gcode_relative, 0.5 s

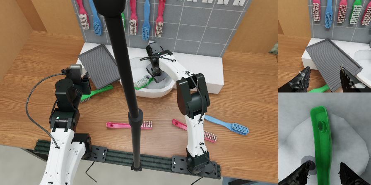R 429 -35 89, 30 5 -95, -69 -68 -26, 38. L 257 276 285, 96 10 -25, 10 -99 1, 45. Camera -210 -34 981, 51 7 -86, 13 -99 0

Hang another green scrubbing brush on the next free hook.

T1 G91 G1 X5.7 Y1.8 Z-12.7 A0.0 B0.0 C0.0 S37.9
T2 G91 G1 X0.0 Y0.0 Z0.0 A0.0 B0.0 C0.0 S45.5
